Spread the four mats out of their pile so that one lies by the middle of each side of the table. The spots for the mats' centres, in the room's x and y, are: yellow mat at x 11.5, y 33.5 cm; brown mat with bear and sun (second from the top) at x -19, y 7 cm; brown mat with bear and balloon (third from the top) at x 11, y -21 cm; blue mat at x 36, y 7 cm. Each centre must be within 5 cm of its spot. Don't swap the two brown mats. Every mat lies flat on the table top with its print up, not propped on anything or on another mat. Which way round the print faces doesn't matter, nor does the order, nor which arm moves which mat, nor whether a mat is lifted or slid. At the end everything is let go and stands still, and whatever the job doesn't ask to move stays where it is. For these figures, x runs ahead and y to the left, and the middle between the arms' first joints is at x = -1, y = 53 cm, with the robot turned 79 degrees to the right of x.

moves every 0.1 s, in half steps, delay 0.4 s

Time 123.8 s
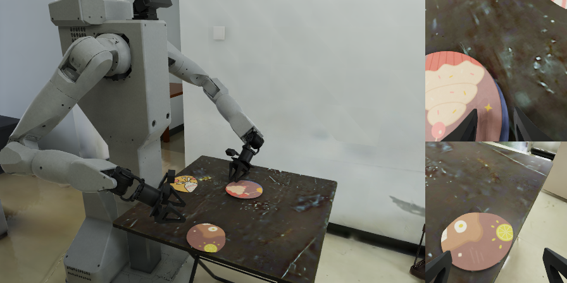C520 R478638465585553506507500400089e335612511 L523666572451570448441517579035e499588689

L504494488
L509494479
L514496474
L518500468
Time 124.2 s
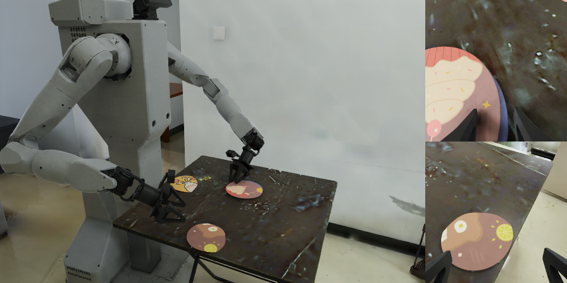C520 R478638465585553506507500400089e335612511 L523668572451570448441517579035e500588688

L520500467
L522498466
L525498465
L530498459496498495500
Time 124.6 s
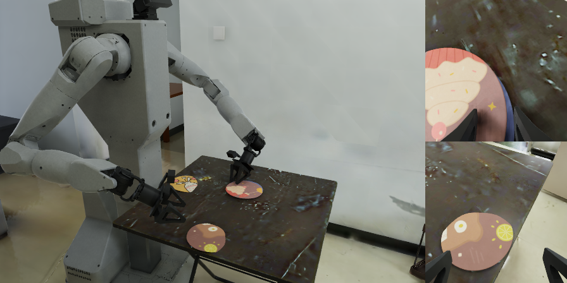C520 R478638465585553506507500400089e335612511 L524667569450570449442517580035e501590685

L532496454491498493500
L537496446493500494500
L544498439
L552498427e518524427
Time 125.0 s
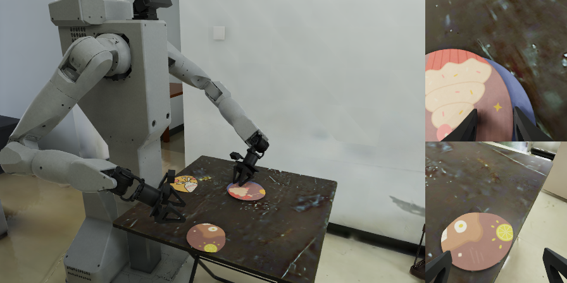C520 R478638465585553506507500400089e335612511 L527667564450569448442517580035e503591679

L553498425e517524424
L543500431
L540500434
L542496433
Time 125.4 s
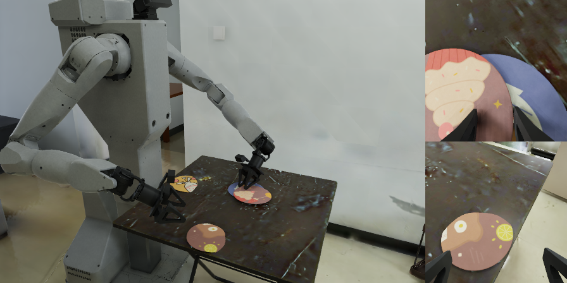C520 R478638465585553506507500400089e335612511 L536667554452570447443521579035e506594670

L545496430
L537498439
L529500451
L510486469500492500500
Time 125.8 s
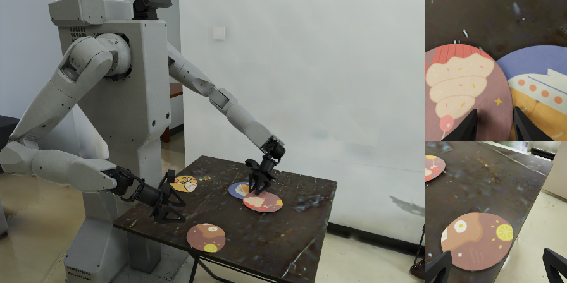C520 R478638465585553506507500400089e335612511 L544667543452569447442520579035e509597656

L496470482500482500500
L481472488501462502500
L476490492504446505500
L460512496505442507500
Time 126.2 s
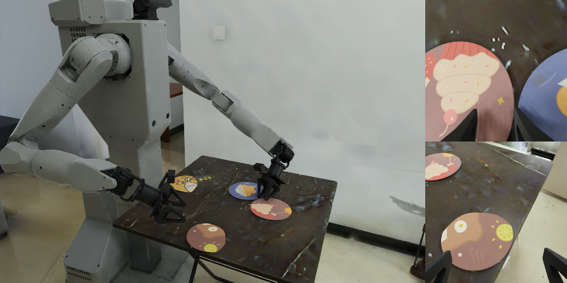C520 R478638465585553506507500400089e335612511 L549665531454569444439522577035e511597649

L452518490505444509500e434548548
L455520489505452507500e436548528
L458518484502460506500
L469524490500480504500
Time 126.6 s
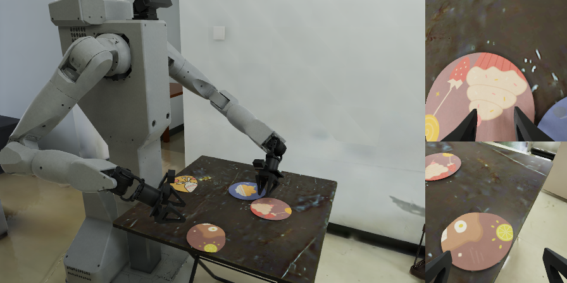C520 R478638465585553506507500400089e335612511 L549660529475569432417521552035e507600655

L484528497
L502516499
L506504498
hold
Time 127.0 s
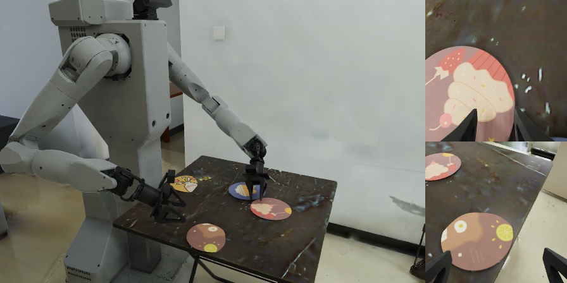C520 R478638465585553506507500400089e335612511 L540665527491570429406517529035e497607661

hold
L490500489
L477502479500496500500
L482506481
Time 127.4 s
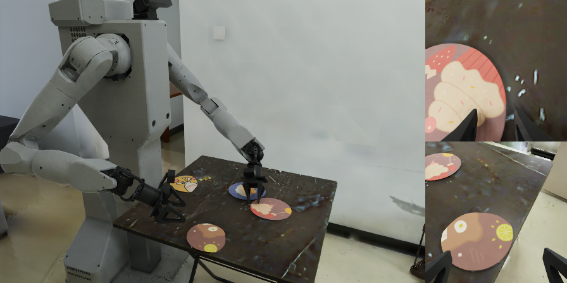C520 R478638465585553506507500400089e335612511 L540667527491570429405516528035e496608660

L486506486
L494514496
L501516502
L501514502
L496512501
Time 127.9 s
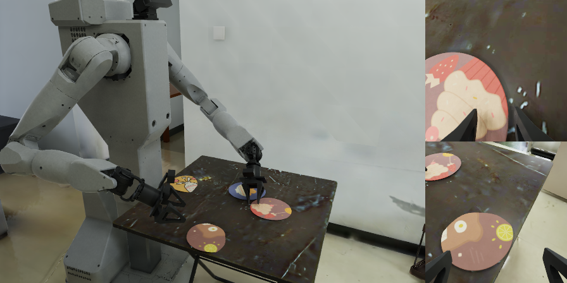C520 R478638465585553506507500400089e335612511 L539666523493569428405517526035e495609659

L504502499
L511494496
L525496493
L536502493
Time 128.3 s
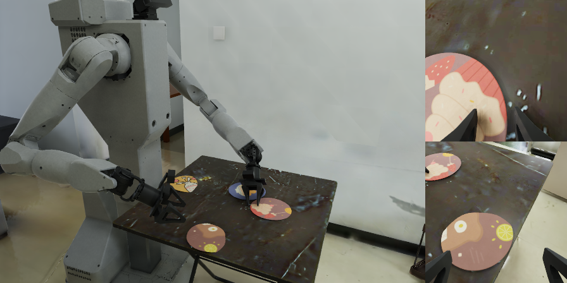C520 R478638465585553506507500400089e335612511 L539668523493569428405517526035e495610658

L549500488
L555500486
L557500487
L558502489
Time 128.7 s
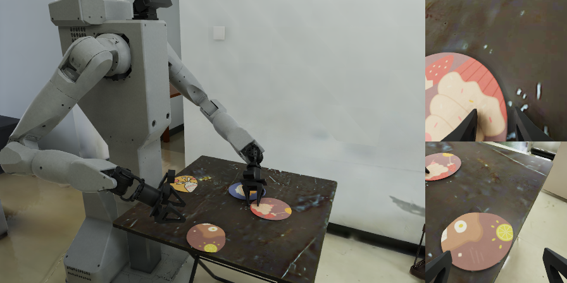C520 R478638465585553506507500400089e335612511 L541668523491569428405516527035e496609656

L561500486
L570500483
L577500482
L579500484
